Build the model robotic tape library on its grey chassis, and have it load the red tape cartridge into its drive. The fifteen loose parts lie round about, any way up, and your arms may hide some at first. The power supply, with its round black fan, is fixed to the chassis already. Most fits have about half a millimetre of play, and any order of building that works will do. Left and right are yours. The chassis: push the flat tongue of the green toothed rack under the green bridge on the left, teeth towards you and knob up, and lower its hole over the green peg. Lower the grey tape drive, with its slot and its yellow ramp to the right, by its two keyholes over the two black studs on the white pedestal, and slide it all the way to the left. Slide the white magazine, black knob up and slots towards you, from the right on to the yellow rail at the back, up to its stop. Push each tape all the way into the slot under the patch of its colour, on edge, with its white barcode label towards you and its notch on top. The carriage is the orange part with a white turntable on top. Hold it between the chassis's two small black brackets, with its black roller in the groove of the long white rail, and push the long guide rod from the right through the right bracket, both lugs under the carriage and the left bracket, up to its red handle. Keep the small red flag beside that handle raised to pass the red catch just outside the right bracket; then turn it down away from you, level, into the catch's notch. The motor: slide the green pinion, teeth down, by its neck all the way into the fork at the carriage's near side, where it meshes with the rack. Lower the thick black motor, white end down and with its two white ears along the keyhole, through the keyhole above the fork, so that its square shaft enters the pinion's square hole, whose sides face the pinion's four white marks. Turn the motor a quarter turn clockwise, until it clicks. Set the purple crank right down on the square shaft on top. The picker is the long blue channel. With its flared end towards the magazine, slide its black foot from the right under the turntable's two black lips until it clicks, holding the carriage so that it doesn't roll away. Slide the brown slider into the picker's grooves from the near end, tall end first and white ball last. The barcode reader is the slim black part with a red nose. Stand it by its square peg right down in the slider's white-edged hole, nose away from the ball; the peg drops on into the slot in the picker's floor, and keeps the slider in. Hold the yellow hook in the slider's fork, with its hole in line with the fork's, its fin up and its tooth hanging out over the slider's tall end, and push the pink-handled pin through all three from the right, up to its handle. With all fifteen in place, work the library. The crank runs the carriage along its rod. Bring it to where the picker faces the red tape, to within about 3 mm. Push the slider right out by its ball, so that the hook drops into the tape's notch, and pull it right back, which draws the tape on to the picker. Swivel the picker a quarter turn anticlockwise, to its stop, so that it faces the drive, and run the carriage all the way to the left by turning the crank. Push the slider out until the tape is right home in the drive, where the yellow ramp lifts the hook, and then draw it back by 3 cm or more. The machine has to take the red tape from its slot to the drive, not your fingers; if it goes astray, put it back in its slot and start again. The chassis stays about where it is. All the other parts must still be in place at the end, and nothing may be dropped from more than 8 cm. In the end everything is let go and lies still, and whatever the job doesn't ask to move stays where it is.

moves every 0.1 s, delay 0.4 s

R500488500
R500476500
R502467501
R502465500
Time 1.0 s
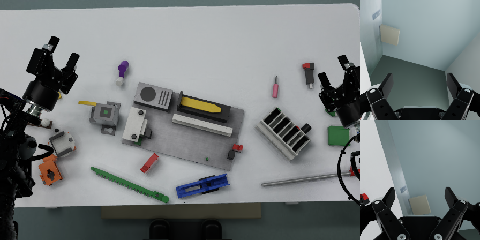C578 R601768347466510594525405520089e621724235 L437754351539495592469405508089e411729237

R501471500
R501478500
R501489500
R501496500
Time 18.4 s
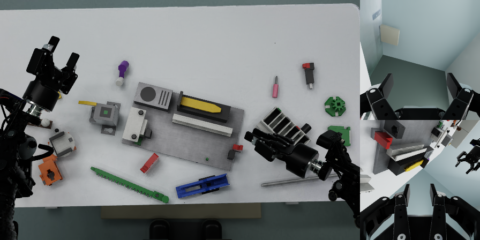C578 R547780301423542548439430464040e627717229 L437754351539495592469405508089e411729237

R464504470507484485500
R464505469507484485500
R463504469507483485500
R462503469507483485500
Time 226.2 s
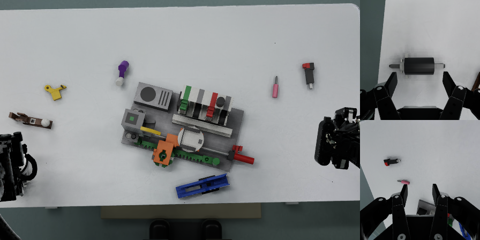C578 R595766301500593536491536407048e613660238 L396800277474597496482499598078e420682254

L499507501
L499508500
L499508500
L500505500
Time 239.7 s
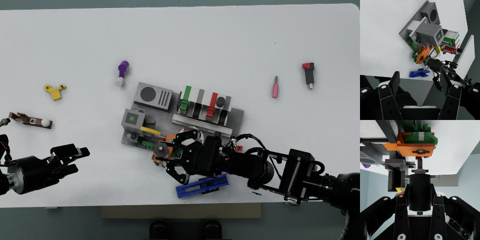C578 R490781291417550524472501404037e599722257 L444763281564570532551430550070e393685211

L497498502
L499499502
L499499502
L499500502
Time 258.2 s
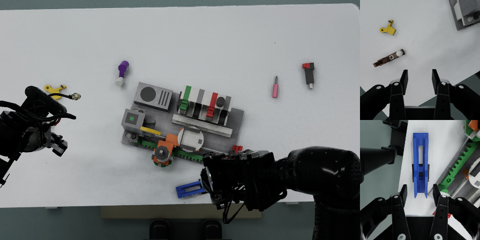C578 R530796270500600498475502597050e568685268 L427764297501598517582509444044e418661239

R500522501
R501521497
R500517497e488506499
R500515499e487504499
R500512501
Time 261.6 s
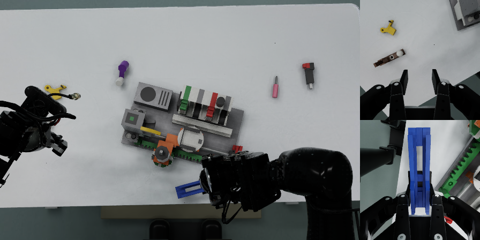C578 R529799271500600499475501597033e564685268 L427764297501598517582509444044e418661239

hold
hold
hold
hold
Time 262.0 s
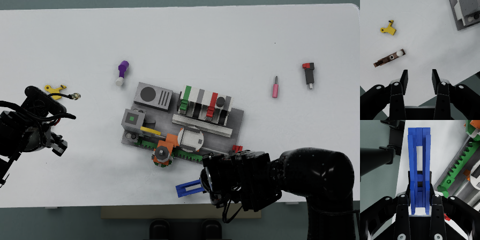C578 R530799271500600499475501597033e564683267 L427764297501598517582509444044e417661239

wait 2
R502493503499496500490 L508503498503502497507
R505485506499492500490 L516507497506503493507
R510476515501485500490 L528512493508505488505
R513471518501480500490 L536516491511507484500
R516473522502477500490 L541519488513508482500
R518477524501474500490 L541520487513508482500
R519485524501473500490 L541521485512508482500
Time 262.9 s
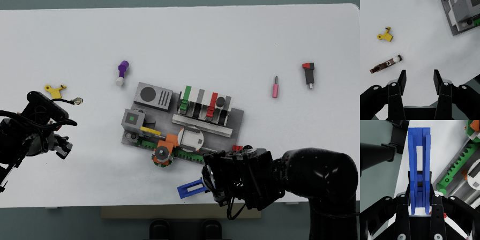C578 R532794273501600497462503592033e565678266 L433766297511596526580507440051e414664237

R518490526502474500490 L541522485512508482500
R518499523501475499490 L540523484511508482500
R517505523501475500490 L541524483510509482500
R515512519500479500490 L540525484511509482500
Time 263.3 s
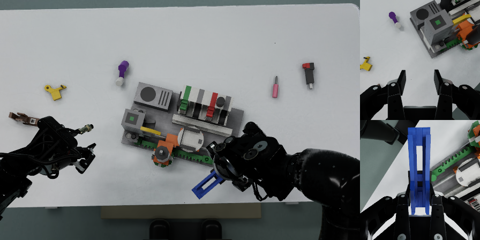C578 R538785282501600499429502570033e568670263 L451773294540581543572501431051e407672235

R513516516500483500490e494512505 L541526483511509483500e501561514
R508520511500487500490e491514505 L540527482510508484500e498567501
R505522508500490499490 L535525484509507484500
R500520503500495500490 L532524488507506487500
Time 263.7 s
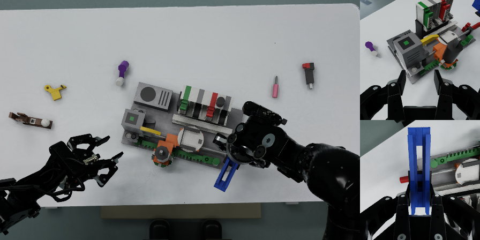C578 R544786292502600500408502540033e569671264 L467779291566556551562498422051e405689240

R498517501 L528523491505504490500
R497510501 L528518499501502494500
R499504501 L526515506498500498500
L523507509e510520496
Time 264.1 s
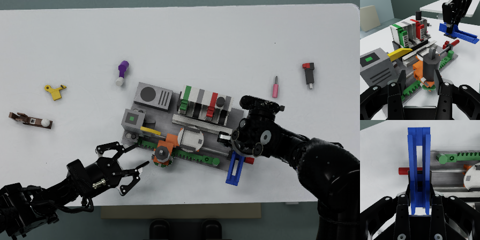C578 R546794295502600501403502526033e567676266 L483786287581531549551500414051e406713240

L518503508e506519492
L508504501
L504503498
L502501499
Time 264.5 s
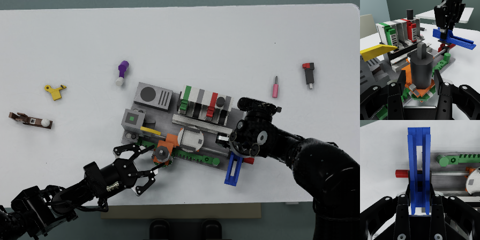C578 R546796295502600500403502526033e566679266 L493791290584526548550500413051e409726237

L502500499
L502500499
L502500499
L502500499
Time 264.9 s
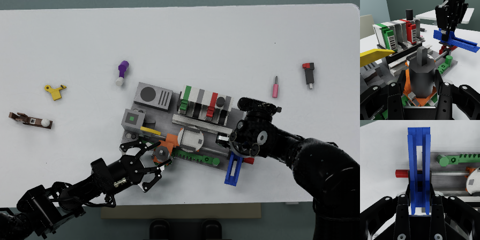C578 R546796295502600501403502526033e566679266 L494793290584526548550499414051e410729235

hold
hold
L500500500500500500460
L500500500500500500460
L500500500500500500461
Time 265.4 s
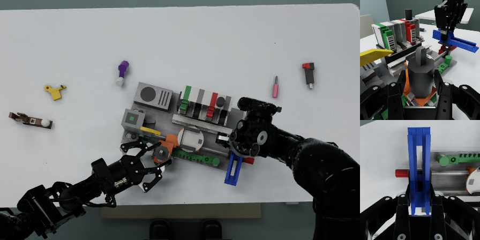C578 R546796295502600501403502526033e566679266 L495793290584526548550499413051e410730235

L500500500500500500463
L500500500500500500463
L500500500500500500463
L505500499
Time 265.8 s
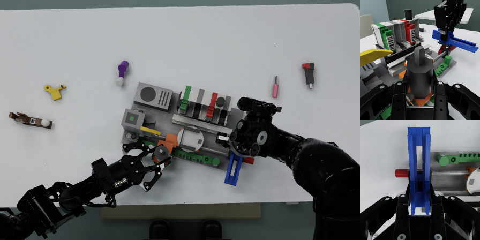C578 R546796295502600501403502526033e566679266 L495793290584526548550499413037e410730235

L510500497
L513500497
L513500497e503511492
L513500497e502513489
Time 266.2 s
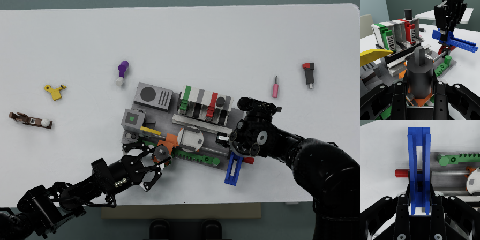C578 R546796295502600501403502526033e566679266 L495793290584526548550499413037e410730235

L512501496
L512500496
L513500497
L513500497
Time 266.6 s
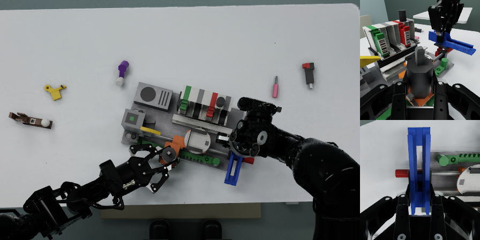C578 R546796295502600501403502526033e566679266 L501793288584526547549499413037e411732234

L513500497
L513500497e505508497
L513500497e505508497
L511500497
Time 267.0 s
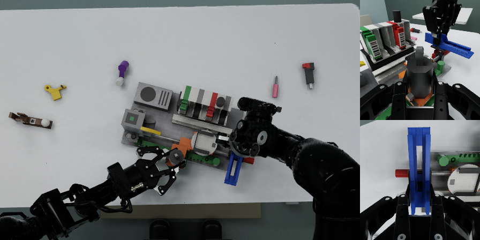C578 R546796295502600501403502526033e566679266 L506793287584526548550499413037e413735233

L509500498
L508500498
L508500498
L508500498
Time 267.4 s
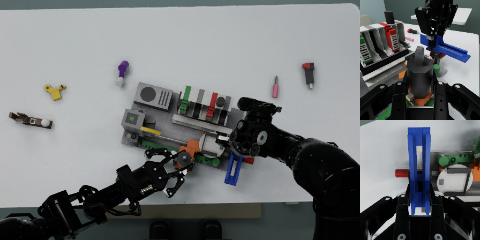C578 R546796295502600501403502526033e566679266 L511793286584526548550499413037e415737233

L507500498
L506500499
L503500499
hold
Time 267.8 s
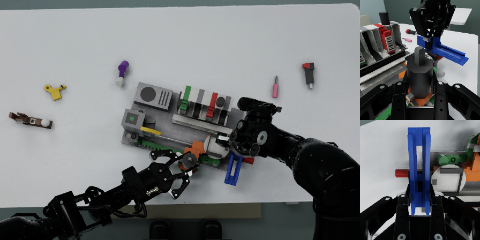C578 R546796295502600501403502526033e566679266 L514793285584526548550499413037e416739233

hold
hold
R499502500
R497503501
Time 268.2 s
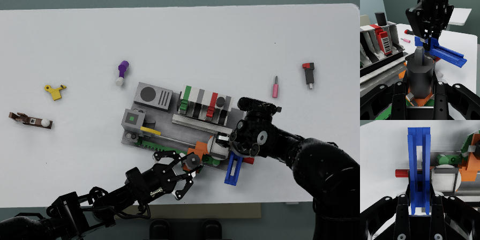C578 R546796295502600501403502526033e566679266 L515793285584526548550498413037e417739233

R495502501
R494501501
R494500500
R494500500
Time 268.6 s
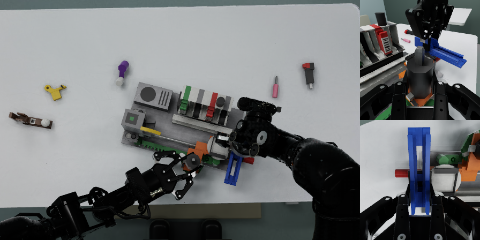C578 R545797296502600501403502526033e566679267 L515793285584526548550499413037e417739233

R494501500
R493500500
R495500499
R498500499
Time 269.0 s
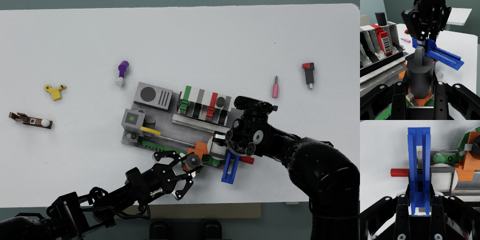C578 R544797297503600501403502526033e565680267 L515793285584526548550499413037e417739233

hold
hold
hold
hold
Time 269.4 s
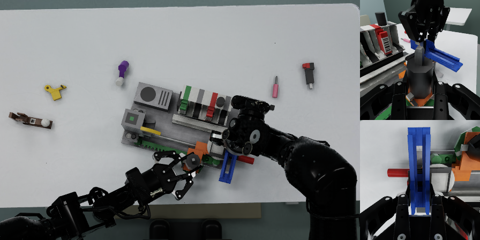C578 R542797297502600501403502526033e564681267 L515793285584526548550499413037e417739233

hold
R496500500
R494500501
R493500501
R494500501
R493500502
R493500502501500501490
R496500501
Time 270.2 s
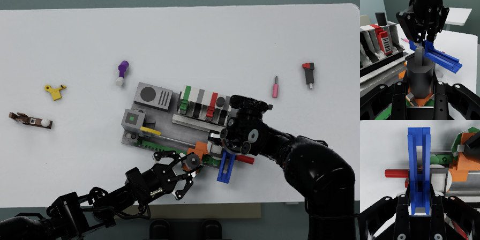C578 R541797297502600501404502526033e563681267 L515793285584526548550499413037e417739233

hold
hold
hold
R496500501
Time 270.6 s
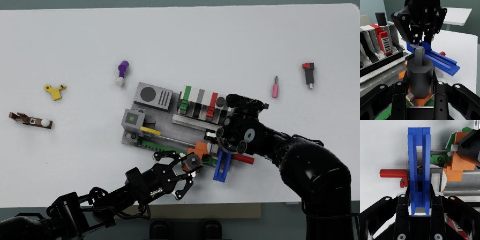C578 R538797298501600501404501526033e562682267 L515793285584526548550499413037e417739233

R494500501
R492500502
R491500502
R491500502
R492500502
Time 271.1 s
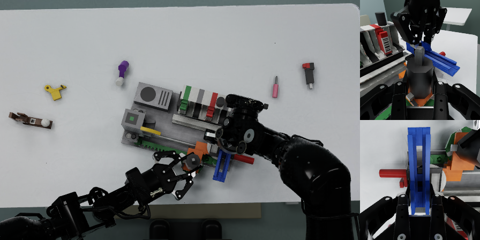C578 R538797298502600502404501526033e561682267 L515793285584526548550499413037e417739233

R495500501
R497500501
hold
hold
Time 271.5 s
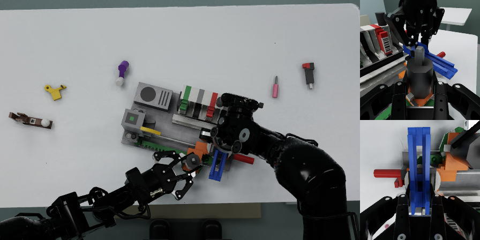C578 R535797299502600502404501526033e560683267 L515793285584526548550499413037e417739233

hold
hold
R500500500500500501514 L500500500500500500515
R500500500500499501514 L500500500500500500515
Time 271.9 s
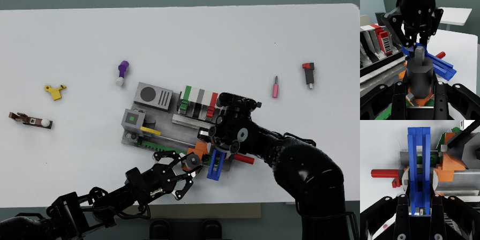C578 R534797299501600502403501526033e560683267 L515793285584526548550499413037e417739233

R500500500500499500512 L500500500500500500513
R502500500
hold
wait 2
R501491500 L493498496
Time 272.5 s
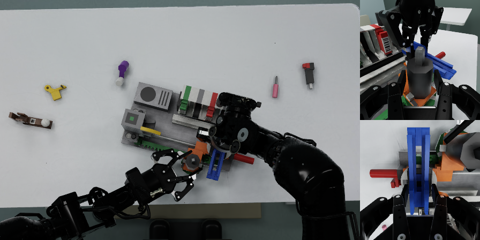C578 R534797299501600502403500526046e560683267 L515793285584526548550499413051e417739233

R501484500 L487496492
R500482501 L484497492
R500489500 L489499496
R500491500 L491499497
R500490500 L492499496
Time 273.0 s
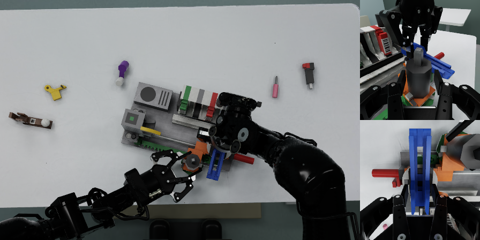C578 R534794299501600501403501525046e560682266 L513791283584526547549498413051e415738233

R500490501 L492499496
R500491500 L492499497
R500492500 L492499497
R500492500 L492499496
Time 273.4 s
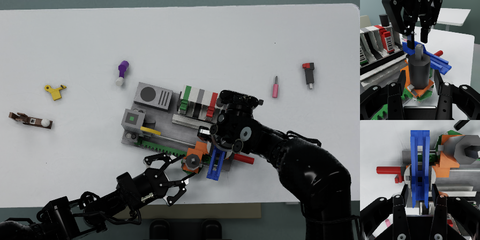C578 R534790299501600501403501525046e561678265 L510791281584526548550498413051e412736231

R500492500 L494499496
R500495500 L496500498
R500498500 L498500499
hold
